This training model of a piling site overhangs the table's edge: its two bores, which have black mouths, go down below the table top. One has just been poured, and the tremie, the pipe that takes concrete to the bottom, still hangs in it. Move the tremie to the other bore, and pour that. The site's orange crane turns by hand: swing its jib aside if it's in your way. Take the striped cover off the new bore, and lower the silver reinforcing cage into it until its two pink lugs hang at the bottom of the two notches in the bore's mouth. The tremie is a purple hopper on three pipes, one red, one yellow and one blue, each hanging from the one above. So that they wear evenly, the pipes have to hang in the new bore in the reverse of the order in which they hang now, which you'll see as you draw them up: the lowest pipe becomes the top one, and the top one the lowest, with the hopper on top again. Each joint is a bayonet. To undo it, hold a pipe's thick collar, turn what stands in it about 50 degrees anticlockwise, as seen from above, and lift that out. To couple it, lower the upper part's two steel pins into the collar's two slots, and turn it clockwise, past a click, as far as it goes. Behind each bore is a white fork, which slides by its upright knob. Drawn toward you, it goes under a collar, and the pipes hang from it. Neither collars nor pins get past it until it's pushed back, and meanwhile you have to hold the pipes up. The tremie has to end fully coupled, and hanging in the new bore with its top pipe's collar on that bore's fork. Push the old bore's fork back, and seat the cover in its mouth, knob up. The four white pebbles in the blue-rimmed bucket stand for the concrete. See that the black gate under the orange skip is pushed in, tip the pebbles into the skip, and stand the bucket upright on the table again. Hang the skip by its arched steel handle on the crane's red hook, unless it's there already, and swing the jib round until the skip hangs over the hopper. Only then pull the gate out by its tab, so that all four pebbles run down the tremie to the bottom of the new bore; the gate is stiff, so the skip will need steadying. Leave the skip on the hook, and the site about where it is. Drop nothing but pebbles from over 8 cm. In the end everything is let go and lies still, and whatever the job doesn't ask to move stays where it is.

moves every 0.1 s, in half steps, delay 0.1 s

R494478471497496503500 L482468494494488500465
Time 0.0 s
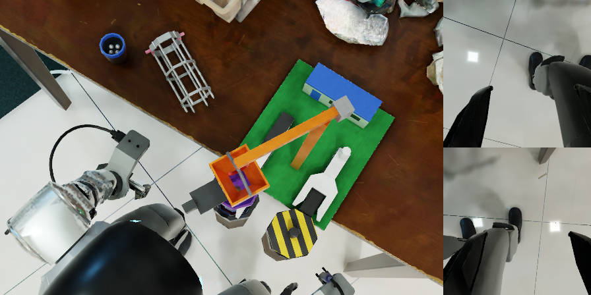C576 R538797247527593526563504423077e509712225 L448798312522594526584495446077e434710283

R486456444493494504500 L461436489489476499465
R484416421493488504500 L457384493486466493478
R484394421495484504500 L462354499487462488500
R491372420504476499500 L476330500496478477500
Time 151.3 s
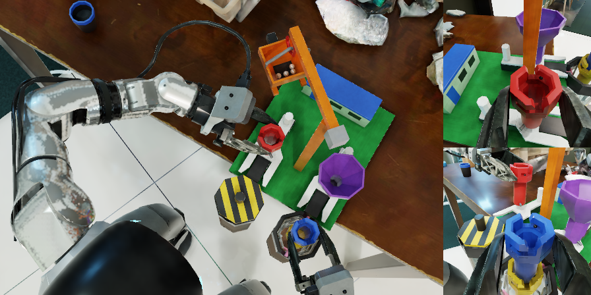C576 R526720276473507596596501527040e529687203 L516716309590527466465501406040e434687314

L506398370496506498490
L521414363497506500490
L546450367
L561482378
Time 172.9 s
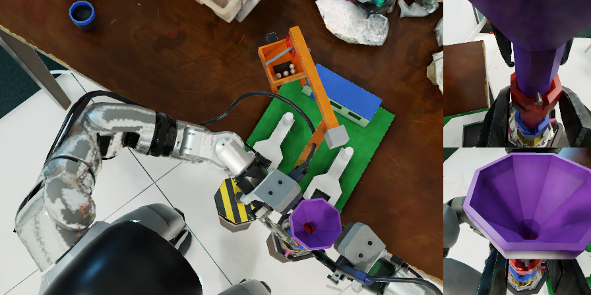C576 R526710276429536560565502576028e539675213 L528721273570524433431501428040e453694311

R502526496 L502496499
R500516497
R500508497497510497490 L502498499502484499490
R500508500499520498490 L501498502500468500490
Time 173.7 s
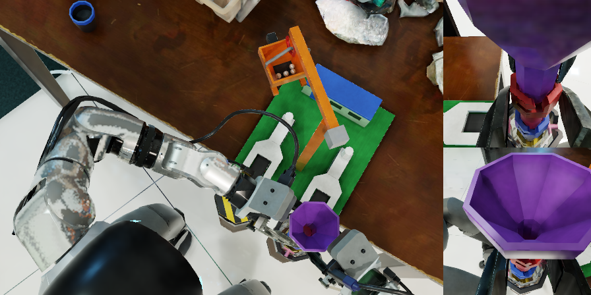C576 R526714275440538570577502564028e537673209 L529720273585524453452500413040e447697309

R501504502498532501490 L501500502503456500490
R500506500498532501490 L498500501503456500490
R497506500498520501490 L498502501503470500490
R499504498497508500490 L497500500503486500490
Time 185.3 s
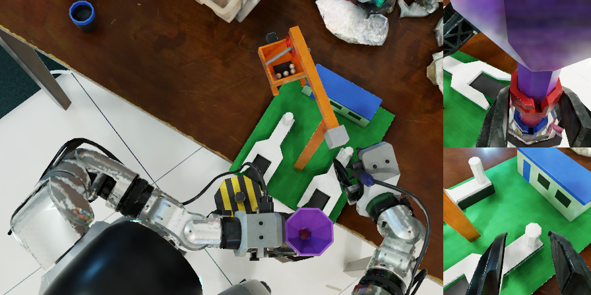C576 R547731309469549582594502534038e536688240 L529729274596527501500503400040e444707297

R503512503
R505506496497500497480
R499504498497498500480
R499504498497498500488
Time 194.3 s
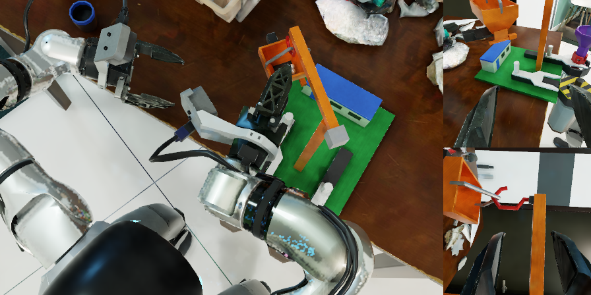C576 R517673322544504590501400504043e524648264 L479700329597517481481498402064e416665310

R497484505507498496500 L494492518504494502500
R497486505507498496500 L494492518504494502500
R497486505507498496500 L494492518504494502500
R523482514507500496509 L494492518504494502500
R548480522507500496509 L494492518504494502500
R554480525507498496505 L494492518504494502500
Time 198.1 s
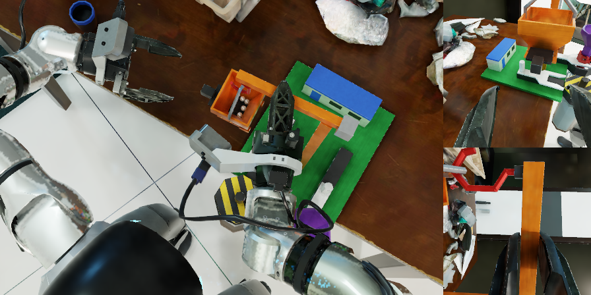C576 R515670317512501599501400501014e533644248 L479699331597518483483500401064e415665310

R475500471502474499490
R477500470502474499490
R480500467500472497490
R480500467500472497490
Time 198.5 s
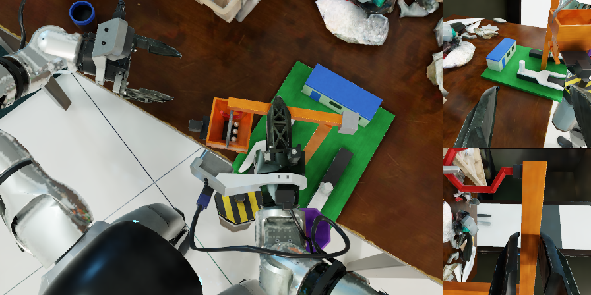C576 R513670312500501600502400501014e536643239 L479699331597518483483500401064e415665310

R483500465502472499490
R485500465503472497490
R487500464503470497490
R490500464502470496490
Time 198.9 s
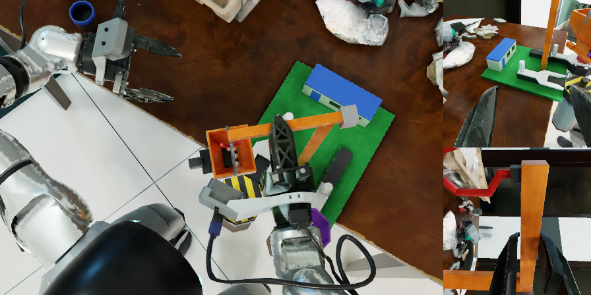C576 R513670306488501599502400501014e537644228 L479699331597518483483500401064e415665310

R494500466502470496490
R494500468502470496490
R495500470503470497490
R498498470502470499490
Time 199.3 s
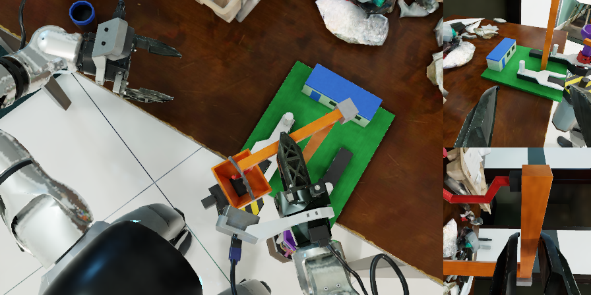C576 R515670301475501597502400501014e536647217 L479699331597518483483500401064e415665310

R501498470502470499490
R501498470500472500490
R503498473502472499490
R505498475501474502490
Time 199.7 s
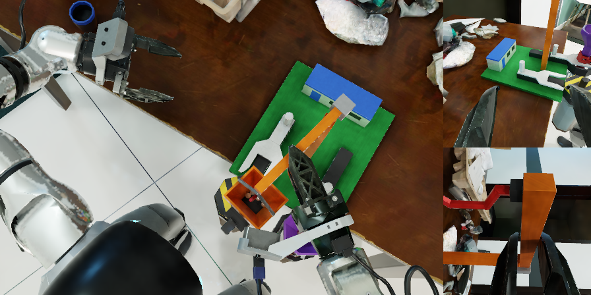C576 R517670297463501593500400501014e536649213 L479699331597518483483500401064e415665310

R506498476501474502490e505510503
R507498478500476503490e507508508
R507496481500476500490
R508498482500478497490
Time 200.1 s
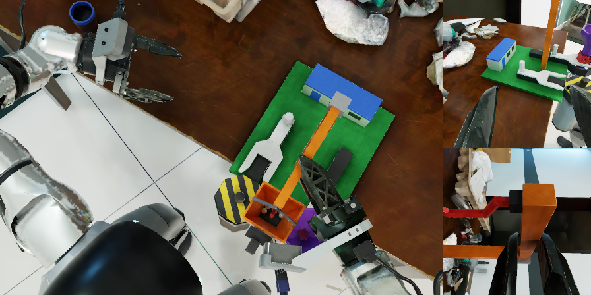C576 R520670294453500588501400501014e536650214 L479699331597518483483500401064e415665310

R508498482500480500490
R510498484500480503490
R510498484500482503490
R511498485500484503490
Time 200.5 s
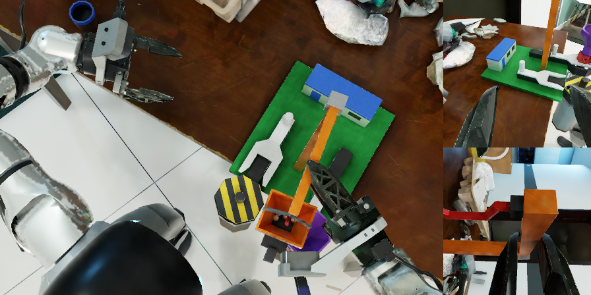C576 R522670292444500583500400500014e537650218 L479699331597518483483500401064e415665310

R512498487500486503490
R512498487498486501490
R514498488498488501490
R515498487498488501490
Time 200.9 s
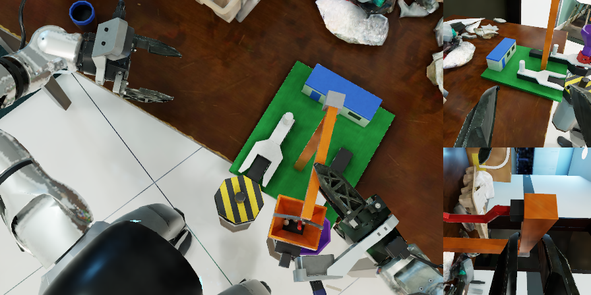C576 R524670291438500579500400500014e539650222 L479699331597518483483500401064e415665310

R516498488500488503490
R518498490498490501490
R513498491498494501490
R509498492
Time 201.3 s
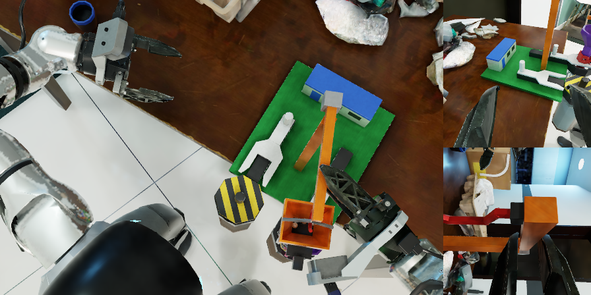C576 R526670291433500574500400500014e540651226 L479699331597518483483500401064e415665310

R508498493
R506498492
R502498493498502501540
R499498493498502501540
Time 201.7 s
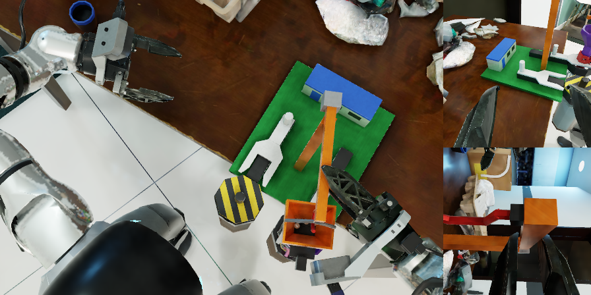C576 R526670290432500574500400500018e540651226 L479699331597518483483500401064e415665310

R494500500500502500538
R491498505503500500518
R511498504502500499505
R534496502
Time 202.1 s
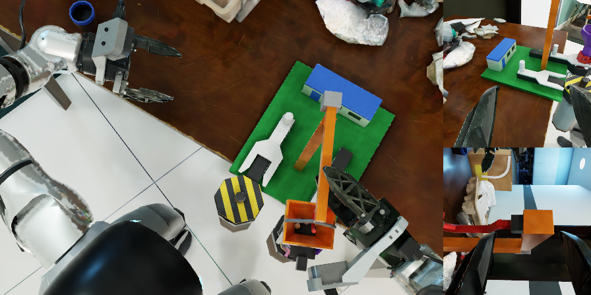C576 R526670289433500574502400501059e540651225 L479699331597518483483500401064e415665310

R554498501
R560498499
R543498500
R524498500
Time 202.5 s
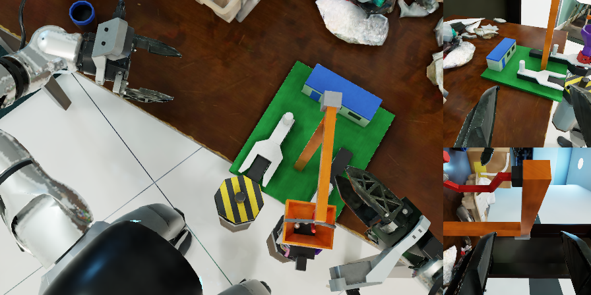C576 R533670289432499574502400501059e541653230 L479699331597518483483500401064e415665310

R507496502
hold
hold
hold
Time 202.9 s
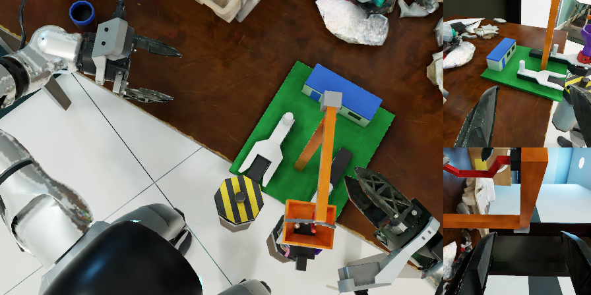C576 R535670289433500574501400501059e541654231 L479699331597518483483500401064e415665310

hold
hold
hold
hold
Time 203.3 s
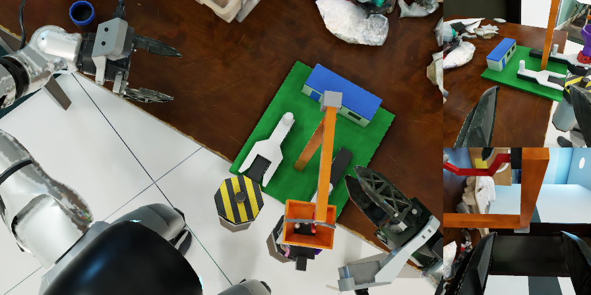C576 R535670289433500574501400501059e541653231 L479699331597518483483500401064e415665310

hold
R480500501
R460500503
R446496505 L512484474499498493513
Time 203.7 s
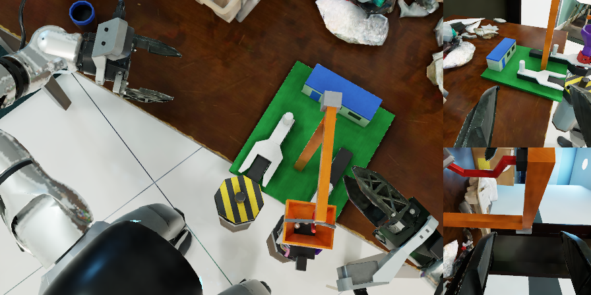C576 R533670289433502574499400501059e540653230 L479699331597518483483500401064e415664310

R441498509 L525468449498498489513
R451498508500500506500 L543446412499498480507
R461500507 L554436392497498476500
R480500504 L560432374495498473500
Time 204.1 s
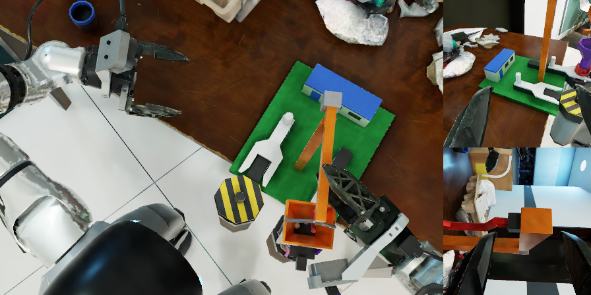C576 R525670290433501574499400501059e539651225 L483693324599512488488501401076e414660309

R489498502 L560432368495498470500
R496498501501500504460 L560472365495498470500
R498498501501500504460 L559508364496498471500
R500498500501500504460 L556546366499500474500
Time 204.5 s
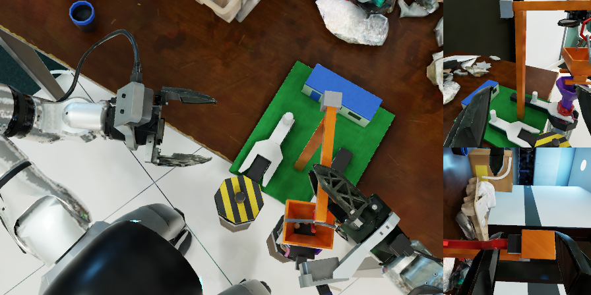C576 R523670290433501574500400501036e539650224 L494685304600494492492499400076e415663308

R500498500500500503473 L553564372503498479500
R498498501500500503486 L551566382504498480500
R497498500500500503486 L550564390507498483500
R502498499500500503486 L545538424506500489500
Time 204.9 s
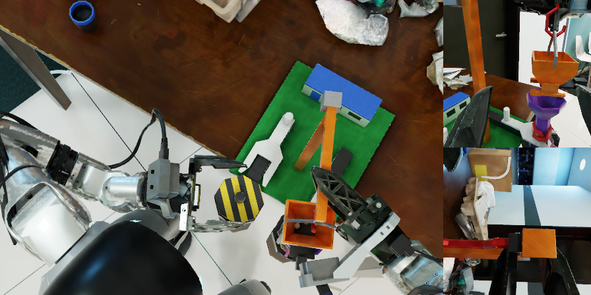C576 R523670290433501574500400501014e539651224 L505694284598479496495497400076e419691303

R504498499 L545516451505502496500
R507498499 L526502475
R511498498 L511496480
R511498498 L500494484
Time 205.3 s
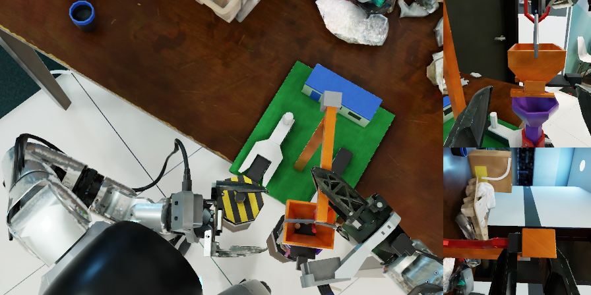C576 R523670290432501573500400501014e539651224 L511699277597477497497501400076e426701298

R514498498 L498490486
R513498499 L500490484497504497500
R513498499 L500490484497504497500
R511498498 L500488484496504495500
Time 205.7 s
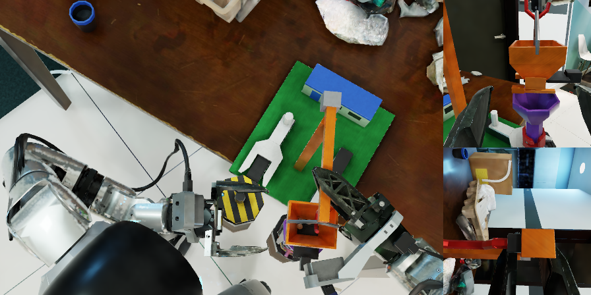C576 R524670290431501572501400502014e540651225 L511699277597478497497501400076e426701298

R511498498 L497488484496504495500
R511498498 L497488484498504494500
R511498498 L497488484498506494500
R511498498 L498488483499506496500
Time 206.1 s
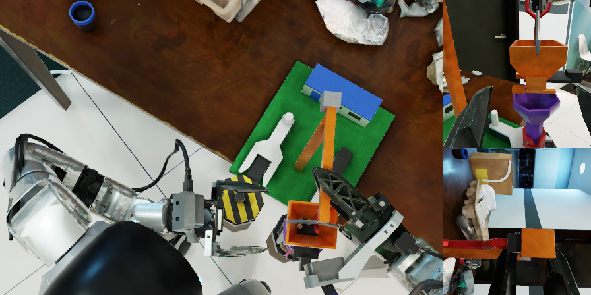C576 R524670290431501572500400502014e540651226 L511699278597478497497501400076e426701298

R511498498 L498486483496506495500
R511498498 L498488483497504497500
R511498498 L498488483496504495500
R511498498 L498486483496504495500
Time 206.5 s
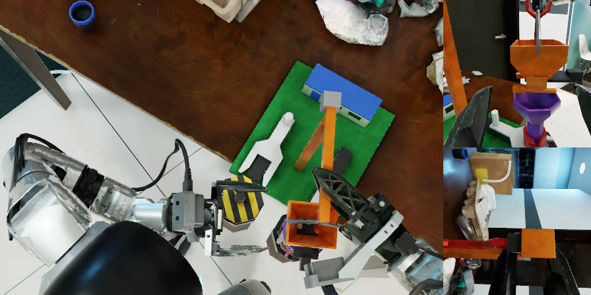C576 R524670290431501572500400502014e540651226 L511700278597478497497501400076e426701298

R511498498 L498486483496506495500
R511498498 L497488484497506497500
R511498498 L497488484497506497500
R511498498 L498486483496504495500
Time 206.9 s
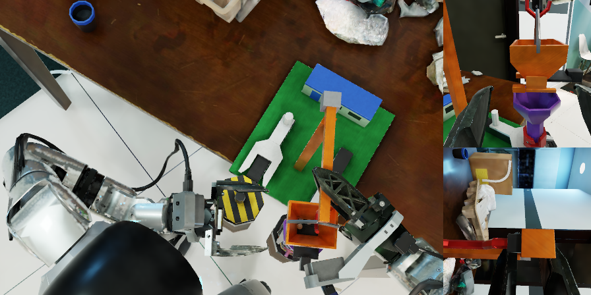C576 R524670290431501572500400502014e540651226 L511700278597478497497501400076e426701298

R511498498 L498486483496504495500
R511498498 L498486483496504495500
R511498498 L498488483496506495500
R511498498 L498486483496506495500
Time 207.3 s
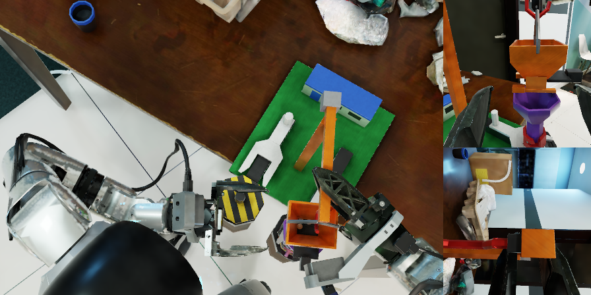C576 R524670290431501572500400502014e540651226 L511699277597478497497501400076e426701298

R511498498 L498486483496506495500
R510498499 L497486484496504495500
R511498498 L497486484496504495500
R511498498 L498486483496504495500
R511498498 L498486483496506495500
R511498498 L498488483496504495500
R511498498 L498488483496504495500
R511498498 L497486484496504495500
R511498498 L497488484497506497500
R510498499 L497488484497506497500
R511498498 L498488483496506495500
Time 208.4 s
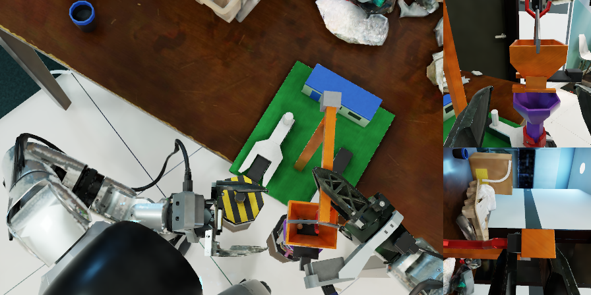C576 R524670290431501572500400502014e540651226 L511700278597478497497501400076e426701298

R511498498 L498486483496504495500
R511498498 L498486483496504495500
R511498498 L498486483496504495500
R510498499 L498488483496506495500
R513498499 L498488483496506495500
R516498500 L498488483496504495500
R517498498 L498486483496504495500
R520498499503506500490 L498486483496504495500
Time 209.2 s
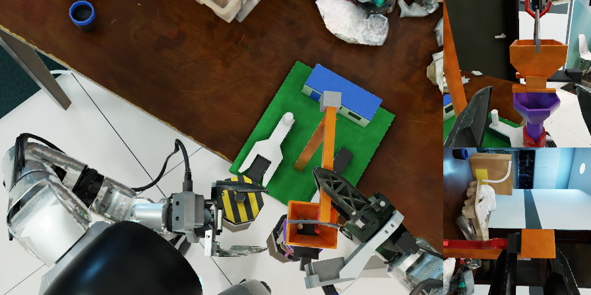C576 R524670290430501572501400502015e540651226 L511699277597478497497501400076e426701298

R517498498503506500490 L498488483497506497500
R516498500501506502490 L497488484497506497500
R514498498501506502490 L497486484496506495500
R513498499501506502490 L498486483498504494500
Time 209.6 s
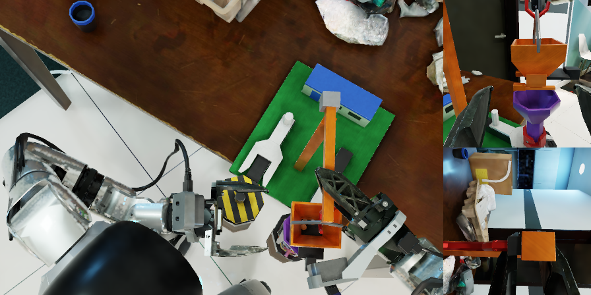C576 R525670290430501572501400501014e540651226 L511700278597478497497501400076e426701298

R510498499501506502540 L498486483496504495500
R510498499501506502540 L500486484496504495500
R502498499501504502538 L498488483496504495500
R496498501500502503518 L498488483496504495500
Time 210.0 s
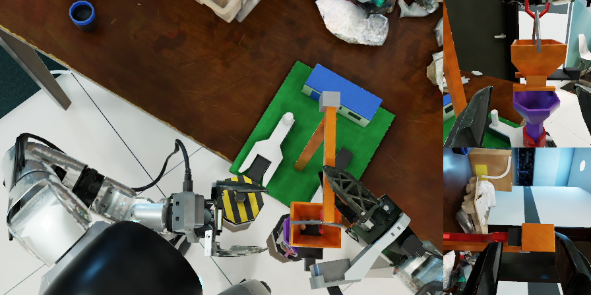C576 R526670290432501573500400501048e540651226 L511699277597478497497501400076e426701298

R530502495501504502505 L498488483496506495500
R567506489502506499500 L497488484497506497500
R575536458510530481500 L497488484497506497500
R562560431516552467500 L497486484496504495500
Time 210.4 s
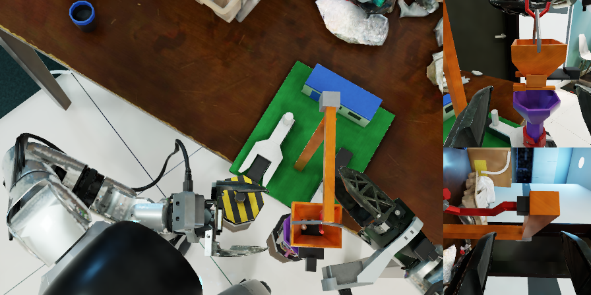C576 R532672288435501576499400500059e539653224 L511700278597478497497501400076e426701298

R533578410524564461500 L498486483496504495500
R506590415523560462500 L498486483496504495500
R481594405511540485476 L498486483496506495500
R463596397501520510476 L498486483496506495500
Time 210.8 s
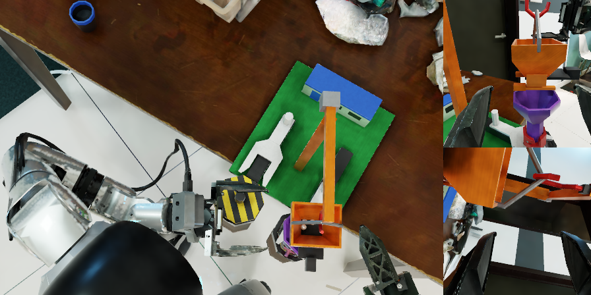C576 R540685272469501595477403494055e532656204 L511700278597478497497501400076e426701298

R451592394490500535486 L498486483496506495500
R447590393486494544500 L498486483496504495500
R453566437489494536500 L498486483496504495500
R463542479491496523500 L499488487499504496500
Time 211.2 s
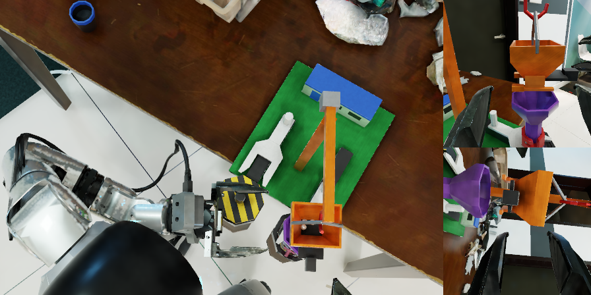C576 R533700255471499596493400497036e531657202 L511699277597477496497501400076e426701298

R479518500496500511500 L498492489
R489510499497504508500 L498492489
R493508495495504507500 L499492490
R495508494495504507500 L499492490
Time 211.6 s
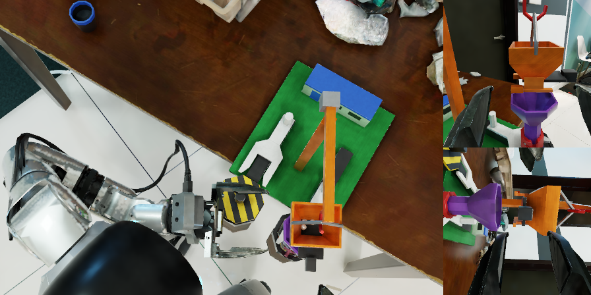C576 R530703255469498595498400498036e533659204 L511699277597477496496501400076e426701298

R495508494495502507500 L499492490
R495506494495502507500 L499492490
R493506492494502505500 L499492490
R495506491495504504500 L498494491
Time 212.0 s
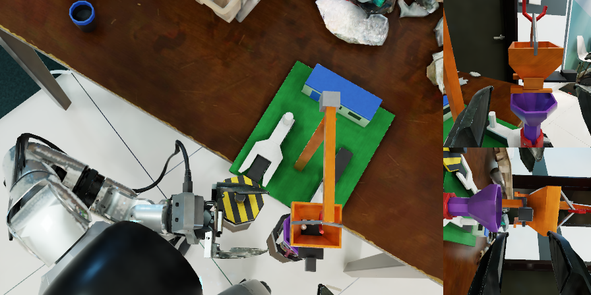C576 R530703255469498595499400498036e533659204 L511699277597477496496500400076e426701298

R493508492495502504500 L498494494
R492508494497500505500 L499496496
R493508492497502505500 L500496497
R493508492497502505500
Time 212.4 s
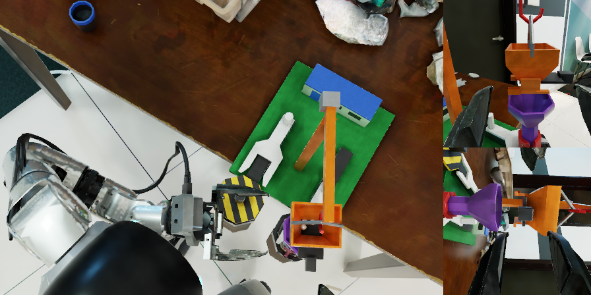C576 R530703255469499595499400498036e533659204 L511698276597476495495500400076e426701298

R496506493495502504500
R496506493494502505500
R495506491495502507500
R493508492497502505500
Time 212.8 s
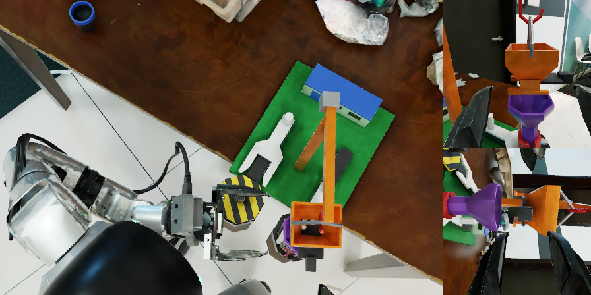C576 R530703255469499595499400498036e533659204 L511698276597476495495500400076e426701298

R495508494
R495506494495502504500
R496506493495502504500
R496508493494502505500
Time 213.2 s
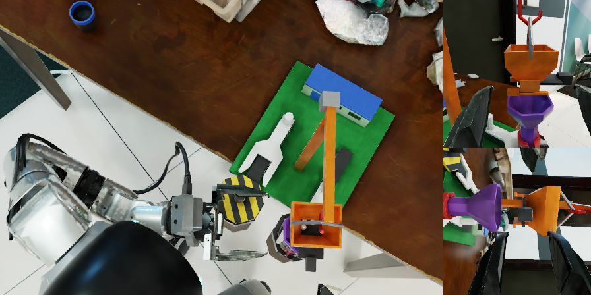C576 R530703255469498595499400498036e533659204 L511698276597476495495500400076e426701298

R493508492495502504500
R493508492497502505500
R495508494495502504500
R493508492495502507500
